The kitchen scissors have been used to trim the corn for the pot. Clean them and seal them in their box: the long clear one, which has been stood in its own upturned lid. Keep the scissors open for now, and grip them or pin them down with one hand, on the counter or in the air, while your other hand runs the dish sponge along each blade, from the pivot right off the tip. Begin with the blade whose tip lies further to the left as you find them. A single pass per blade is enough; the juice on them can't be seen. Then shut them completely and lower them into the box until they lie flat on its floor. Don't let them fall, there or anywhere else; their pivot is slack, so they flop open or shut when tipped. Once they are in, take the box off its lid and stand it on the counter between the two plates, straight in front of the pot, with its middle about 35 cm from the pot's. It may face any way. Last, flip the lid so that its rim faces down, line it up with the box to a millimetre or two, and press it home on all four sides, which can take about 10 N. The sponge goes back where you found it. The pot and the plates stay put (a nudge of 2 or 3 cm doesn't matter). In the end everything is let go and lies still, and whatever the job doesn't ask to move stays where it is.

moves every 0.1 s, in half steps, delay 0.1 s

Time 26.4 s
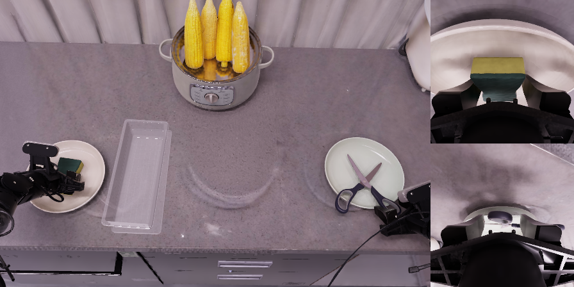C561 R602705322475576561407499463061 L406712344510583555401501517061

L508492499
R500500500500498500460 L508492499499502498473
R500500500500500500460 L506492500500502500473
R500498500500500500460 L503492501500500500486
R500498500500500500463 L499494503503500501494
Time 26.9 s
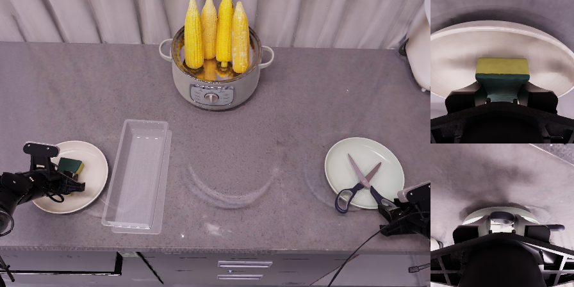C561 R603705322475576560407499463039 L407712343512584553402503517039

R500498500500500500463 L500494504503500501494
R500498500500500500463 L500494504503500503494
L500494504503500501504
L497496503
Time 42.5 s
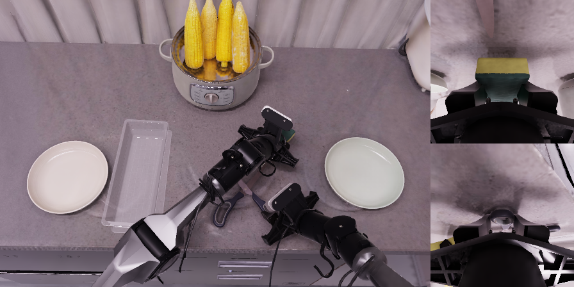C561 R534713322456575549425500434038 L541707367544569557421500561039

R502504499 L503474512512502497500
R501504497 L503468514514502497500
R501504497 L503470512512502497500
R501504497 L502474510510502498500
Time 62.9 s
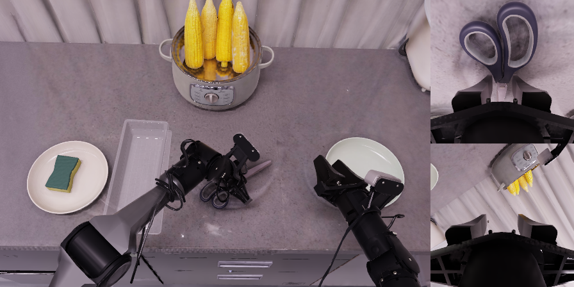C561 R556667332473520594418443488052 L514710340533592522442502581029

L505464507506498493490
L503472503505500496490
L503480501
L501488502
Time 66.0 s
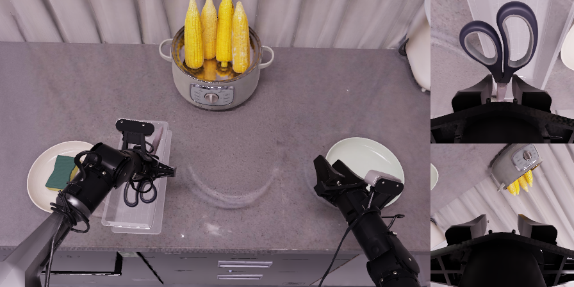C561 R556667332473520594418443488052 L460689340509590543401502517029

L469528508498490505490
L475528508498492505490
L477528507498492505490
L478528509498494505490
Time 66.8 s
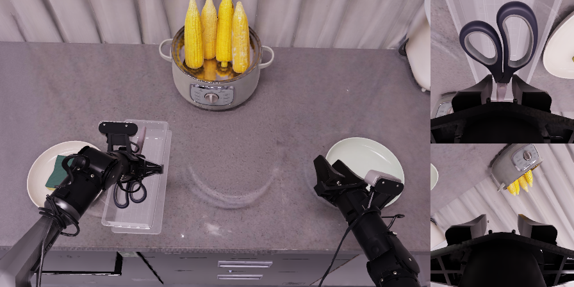C561 R556667332473520594418443488052 L453689340505589545400502506029

L492528507496502506490
L494526507496502506490
L498528505496502506490
L498528505496502506490
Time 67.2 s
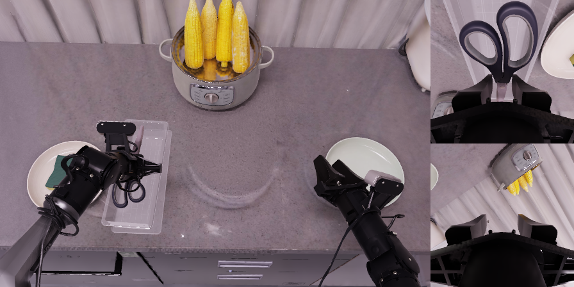C561 R556667332473520594418443488052 L452689340504589545400502505029

L498526505496502506490
L498522505498502505490
L499514503
L500506500
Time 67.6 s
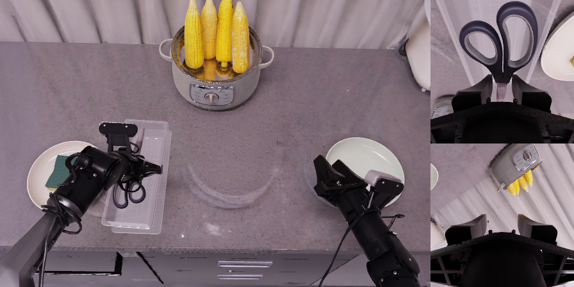C561 R556667332473520594418443488052 L452692341503590544400500506029

hold
hold
hold
L503526501
L501554502
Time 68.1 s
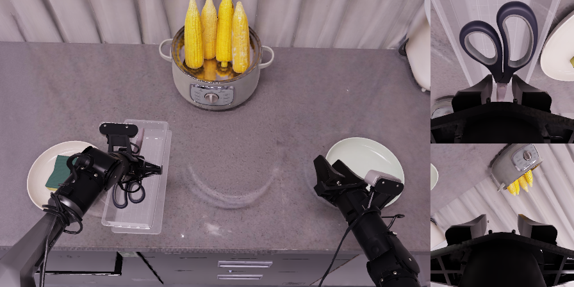C561 R556667332473520594418443488052 L452693341502590544400499506029

L501572504
L501578504
L502570506
L500560506
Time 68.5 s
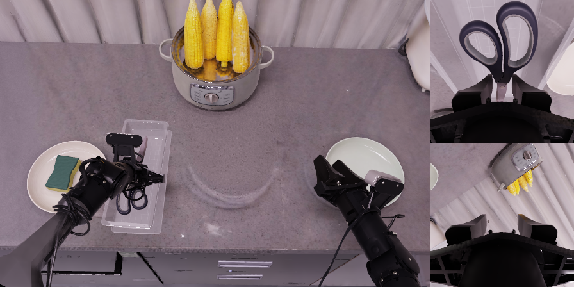C561 R556667332473520594418443488052 L452705341502590543400498508029

L500546504
L499536503
L498518501
L497510499
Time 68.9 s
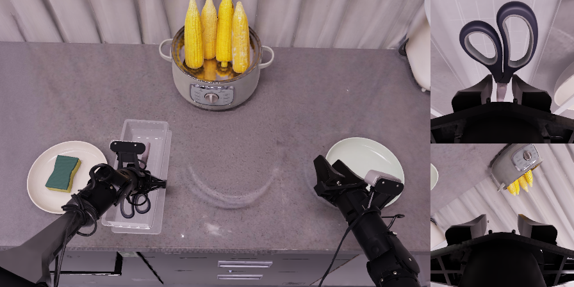C561 R556667332473520594418443488052 L452712342503589545400500508029

L494510496496498500514
L493512494496498500511
L493512494496498501508
L493512492494496502500
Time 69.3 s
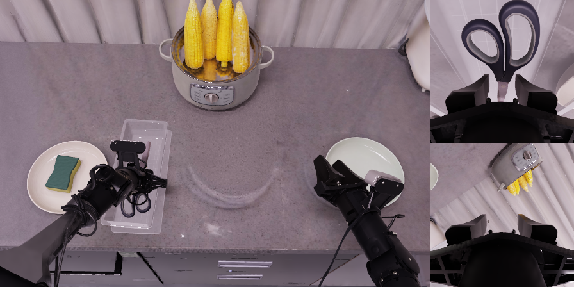C561 R556667332473520594418443488052 L453711342503589546400500508039

L493512494494496502500
L493510494
L493510494
L493510494
L495488493
L495470493
L493434494
L500396500
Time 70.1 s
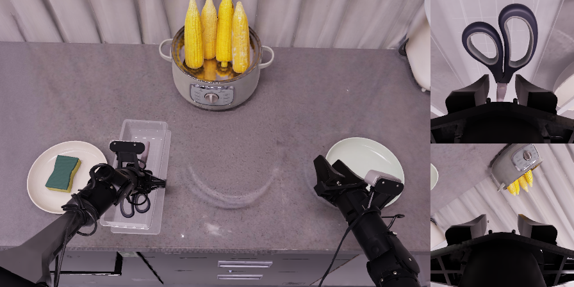C561 R556667332473520594418443488052 L451711340500591542400498506039

L504366505505502496500
L507352506509502494500
L486398508510502492500
L470444510511502489500
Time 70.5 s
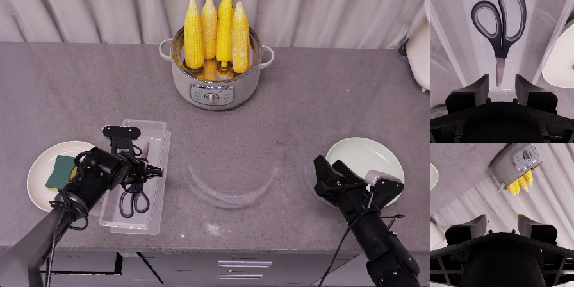C561 R556667332473520594418443488052 L451696341501591541400498506039

L463474510513502489500
L478480511513502490500
L487480511513502490500
L491476514515502488500
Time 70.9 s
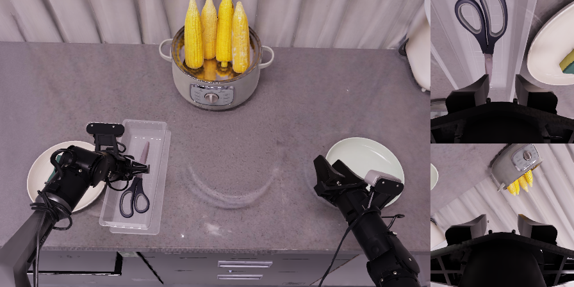C561 R556667332473520594418443488052 L444695342503591542400501505039

L491476514515502488500
L493476514513502490500
L494474513513502490500
L494474513513502490500
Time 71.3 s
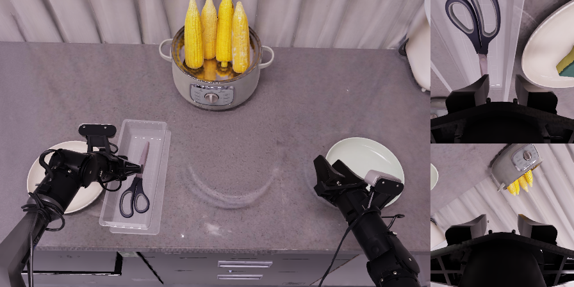C561 R556667332473520594418443488052 L441696342506590543400504505039

L495474515515502490500
L497474514513502490500
L503472514514502492500
L507468512512500493500
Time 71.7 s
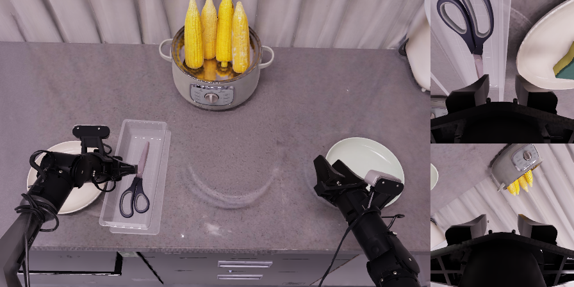C561 R556667332473520594418443488052 L439697343508589544400506506039

L511468513513500495500
L511468513513500495500
L511468513513500495500
L511468513513500495500
L510474509510500494500
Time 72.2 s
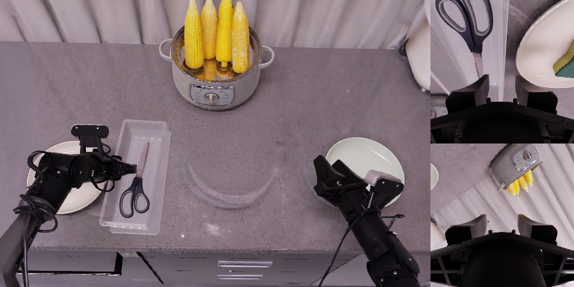C561 R556667332473520594418443488052 L439696343509588546400506506039

L509482507507500495500
L509488505
L505494502
L503494503
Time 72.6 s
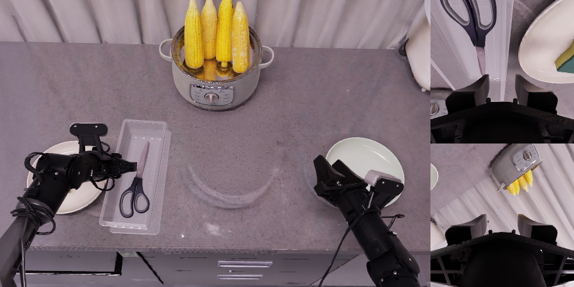C561 R556667332473520594418443488052 L440694344510587548401508506039

L501494504
L501496504
hold
hold
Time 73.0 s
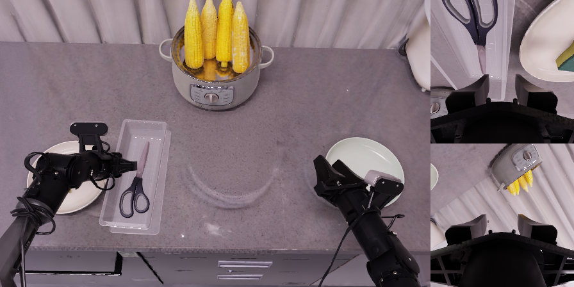C561 R556667332473520594418443488052 L440693344510587549401509506039

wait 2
L498516501
L497530499
L495544498
L493556494
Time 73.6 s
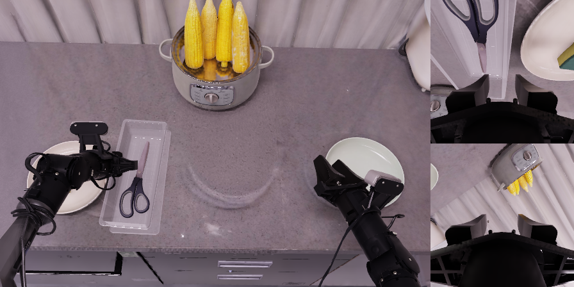C561 R556667332473520594418443488052 L440694345511585551401509506039

L491560495
L491562495
L490548496
L490534496
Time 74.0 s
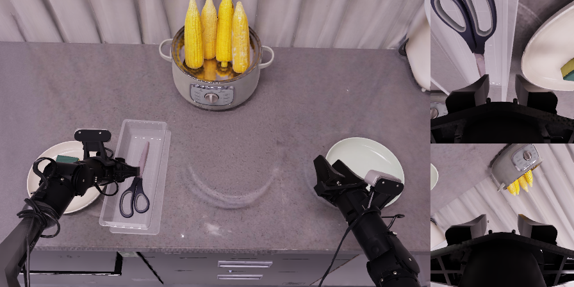C561 R556667332473520594418443488052 L440700345511585551401509507039

L491522495494498502462
L491520493494498502461
L491520493494498502477
L491520493494498502493
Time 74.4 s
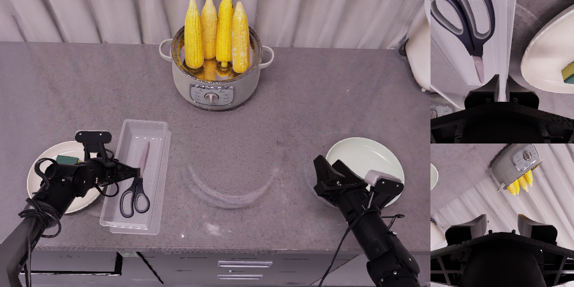C561 R556667332473520594418443488052 L440701345511585551401509507008

L493520492494498502493
L493518494494498502493
L493516494
L493516494
L495516493
L495516493
L495516493
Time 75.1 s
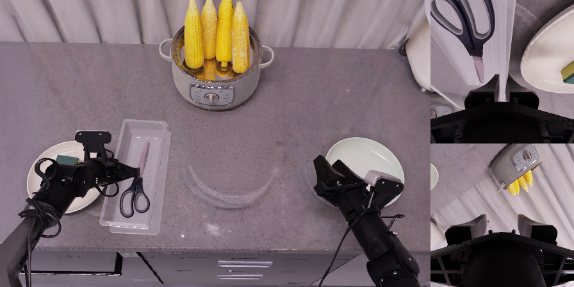C561 R556667332473520594418443488052 L440701345511585551401509507008

L497516493
L497494493
L497474493
L497458493
L498442494
L499446498
L501454502
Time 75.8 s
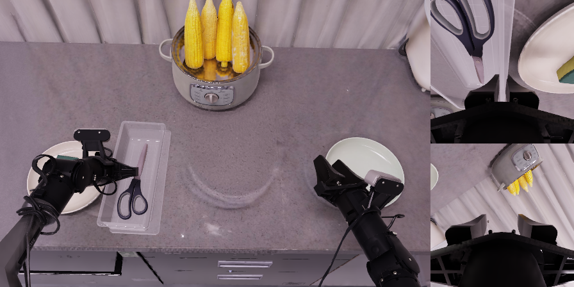C561 R556667332473520594418443488052 L439700343510588546400508506008

L502460506507500497493
L501462508509500496493
L501462508509500496493
L503462507510502498493
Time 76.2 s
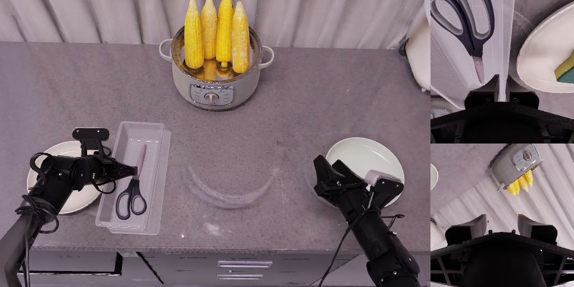C561 R556667332473520594418443488052 L438699343509589546400508505008

L505468507508502499493
L504480505
L504492500
L504498499
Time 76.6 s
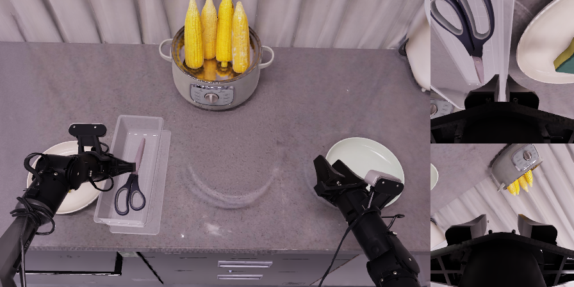C561 R556667332473520594418443488052 L438695344510587549400508506008

hold
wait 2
L533500497499508498493
L564500498499516498493
L568500499500516500493
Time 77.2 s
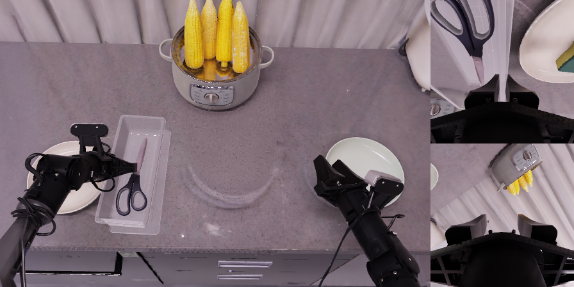C561 R556667332473520594418443488052 L441694344511586549401508508008

L575504498500518500493
L577508499498518501493
L569510501498516501493
L572508502498516501493
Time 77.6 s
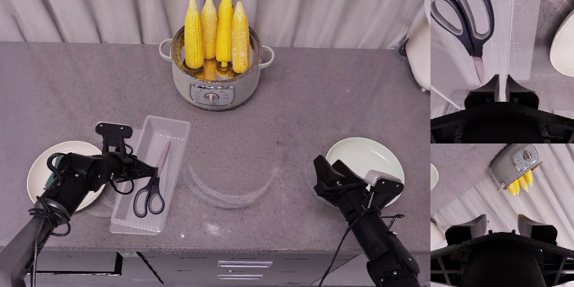C561 R556667332473520594418443488052 L456693343518586548403509522008

L575508500498518501493
L569508501498516501493
L571508500498516501493
L577508499498518501493
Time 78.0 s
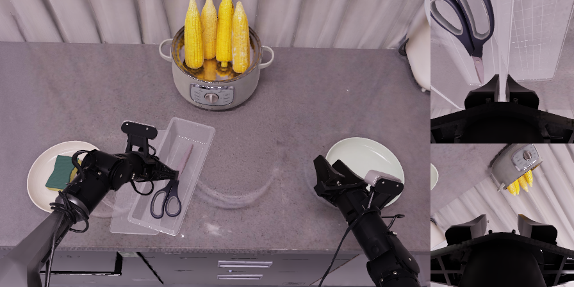C561 R556667332473520594418443488052 L466694343522586546405509530008

L571506500498516501493
L575504498498518501493
L578504497498520501493
L570504498500518500493
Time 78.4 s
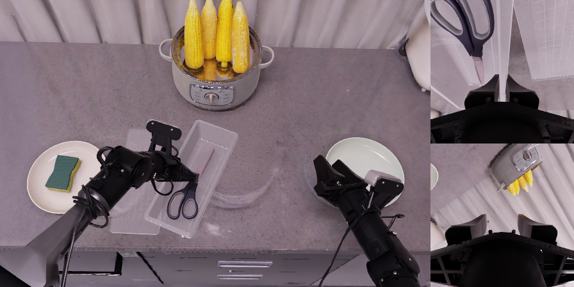C561 R556667332473520594418443488052 L480694342527587542409509541008

L561516497500516500493
L551530499500512500493
L533542502500508500493
L519546503
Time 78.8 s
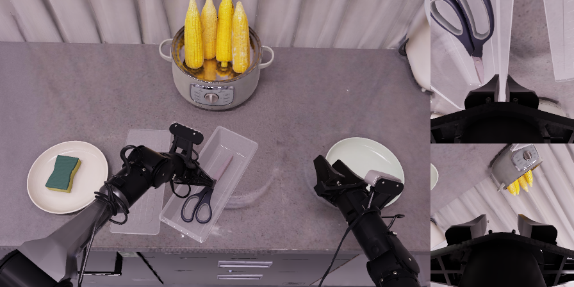C561 R556667332473520594418443488052 L488698341530588538413508548008

L509542505
L503540503
L499532498
L496528495
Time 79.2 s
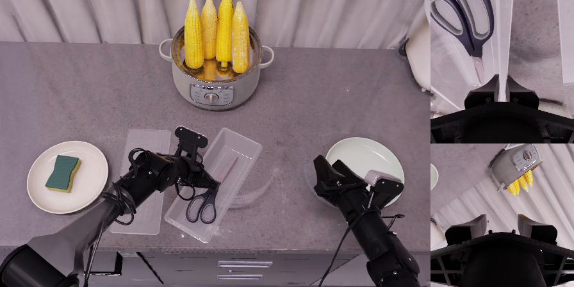C561 R556667332473520594418443488052 L491702343532586541413509549008

L495528493497500503523
L495528493495500504523
L495528493495500504516
L496520495
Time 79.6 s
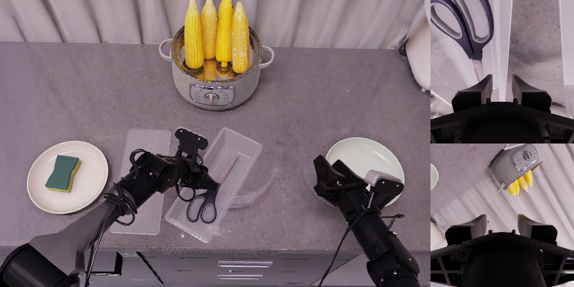C561 R556667332473520594418443488052 L490704342531586540413509549030

L497510497
L499504498
hold
hold
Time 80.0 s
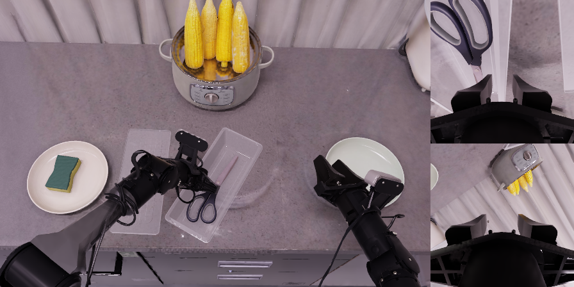C561 R556667332473520594418443488052 L490706342531587539413509549030

hold
L498476501
L498452501
L488432498500496500500
L475416497502492499500
L448432493503486501500
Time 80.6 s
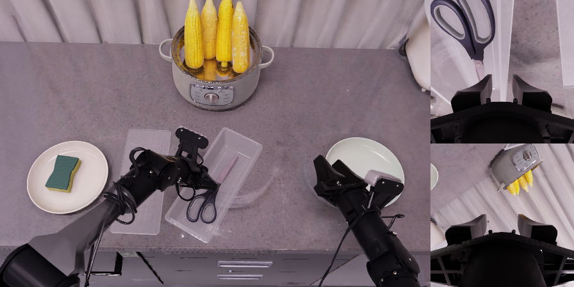C561 R556667332473520594418443488052 L490701342530587538413509549030

L423456490501480504500
L414476489500476504500
L404496486498474507495
L402508487498474507495
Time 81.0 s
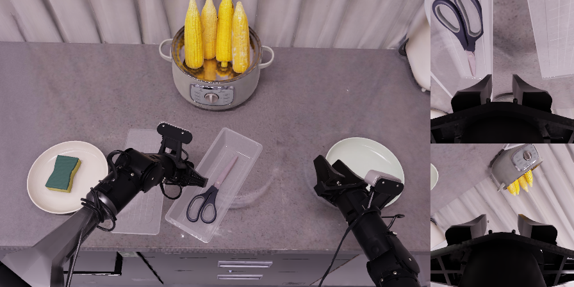C561 R556667332473520594418443488052 L479693340525587543408507539028

L409512487498476507500
L410512490500476504500
L410514490501476504500
L413516492502476506500
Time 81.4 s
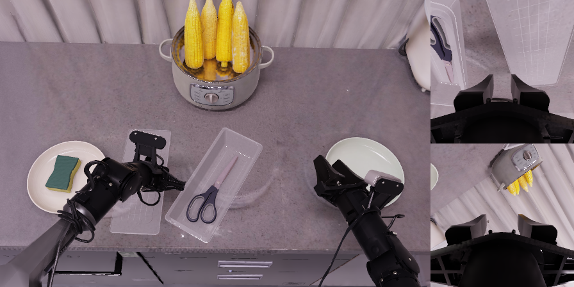C561 R556667332473520594418443488052 L466695337518588544404505528026

L413522492500476506495
L413526493500478506495
L420528493500480504500
L443522497500486504500
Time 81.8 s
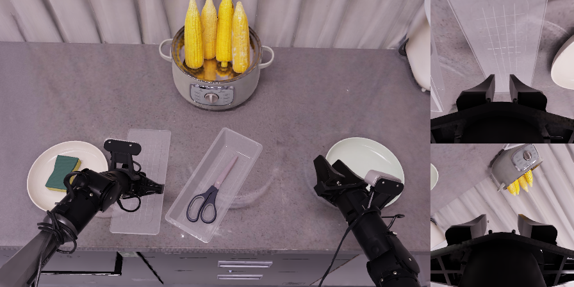C561 R556667332473520594418443488052 L453699335510588546401503517021

L452522498500488504500
L456522498500488504500
L458522497500488504500
L462522498500490504500
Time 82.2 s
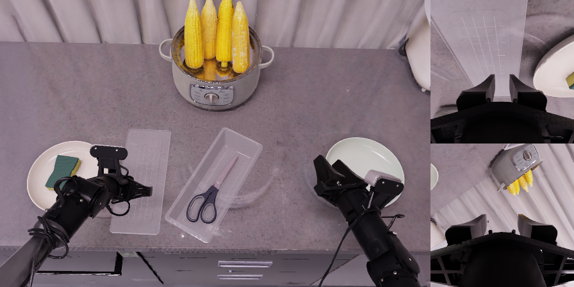C561 R556667332473520594418443488052 L445702334506588547400502509021

L468518500500492504500
L470516501499492503500
L472514500497494503500
L474514500497494503500
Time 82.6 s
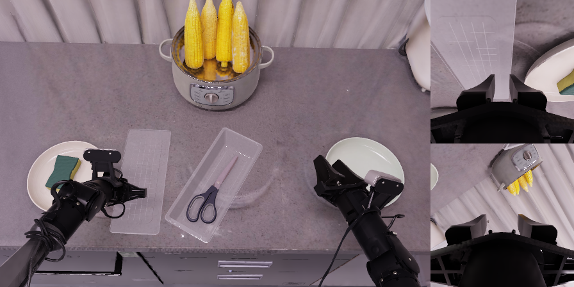C561 R556667332473520594418443488052 L442704333504588548400501506021

L473516498497494503500
L478516498497496503500
L482512498
L487508499
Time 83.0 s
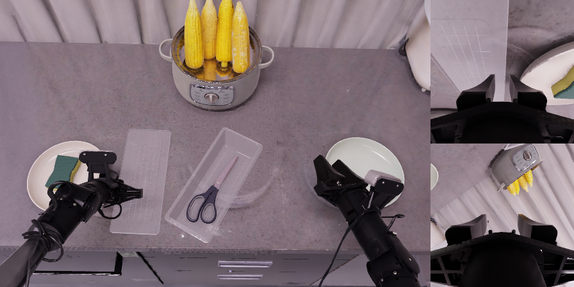C561 R556667332473520594418443488052 L440705333503588547400501504021

L487506501
L489506500
L489508500
L491508499
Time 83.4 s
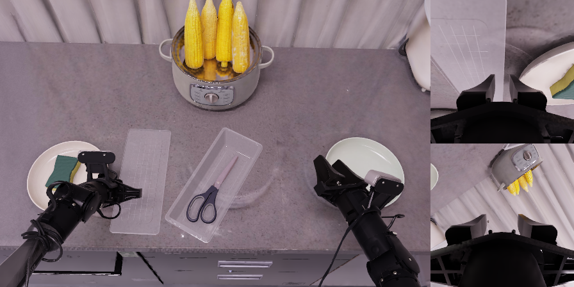C561 R556667332473520594418443488052 L439705333503588547400501503021

L494506500
L496506500
L497506499
L499504498
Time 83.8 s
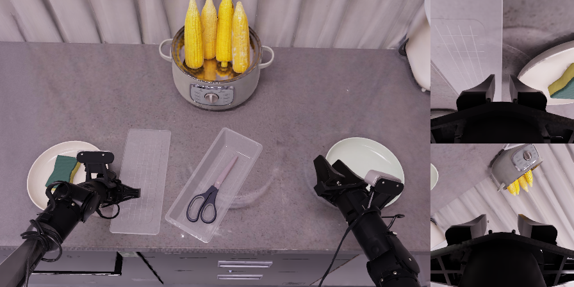C561 R556667332473520594418443488052 L438705333502588547400500503021

L499504498
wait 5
L504518505
L508534510
L508538510
L507532508
L509524505
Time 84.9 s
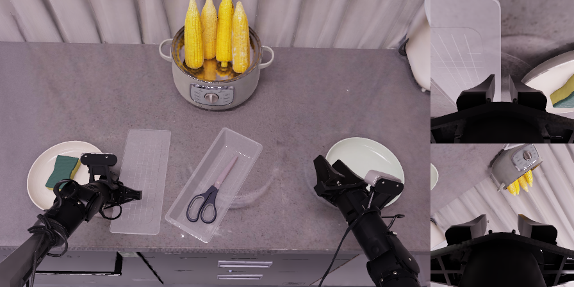C561 R556667332473520594418443488052 L438711333501589545400499503021

L509522505
L509514505
L506512500
L507512495
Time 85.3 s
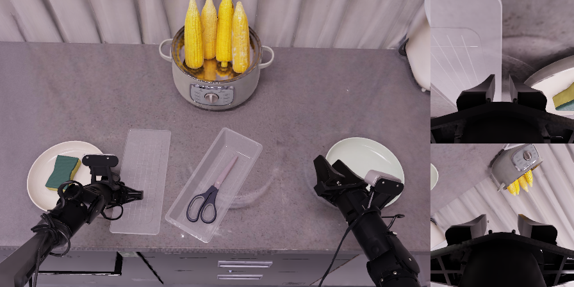C561 R556667332473520594418443488052 L438713335501588548400500503021

L506514493
L506514493498500501479
L506512493498502501479
L500512494496500501493
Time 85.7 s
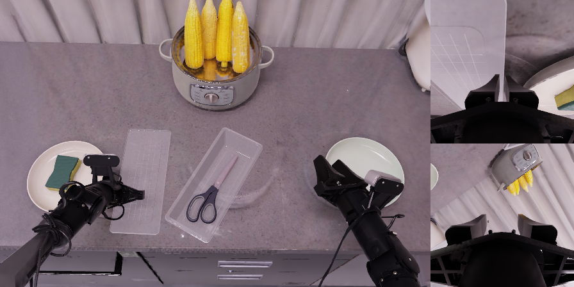C561 R556667332473520594418443488052 L439713335502587549400500504004

L499514492
L499512492
L499512492
L499512492
L499512492
L499512492
L499512492
L499492492
L499474492
L499446492
L500420494
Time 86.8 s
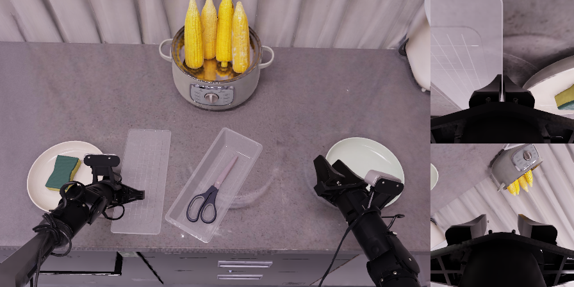C561 R556667332473520594418443488052 L439712335501588548400499504001

L501424497
L506408504507502495500
L510396509509502494500
L510396509509502496500
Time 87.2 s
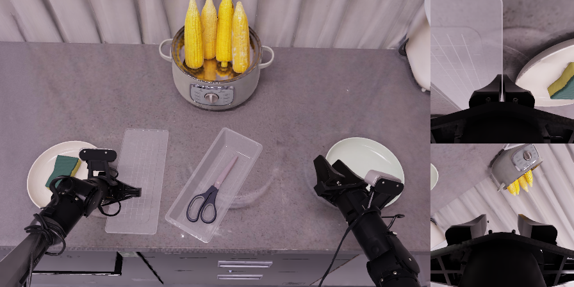C561 R556667332473520594418443488052 L438704333500590543400498504001

R478496500500492506500 L523394510516506496500
R460490501501484513500 L540396508519512494500
R447486502502478516500 L546398508524516495500
R437484499501472519500 L558402509528520493500
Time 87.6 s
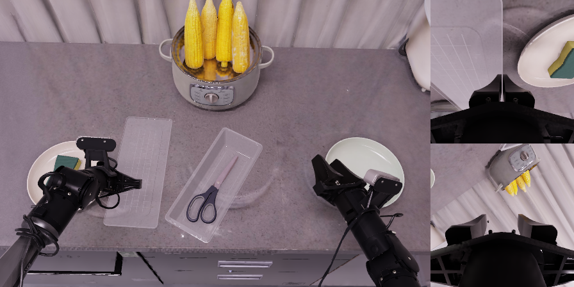C561 R554666332469519593421441486052 L442692334502588547400498507001

R432484497501470519500 L566404510531524492500
R436484495501472519500 L566410510531524492500
R436486491499472520500 L570408513534526489500
R435484489497472520500 L577404515538528487500
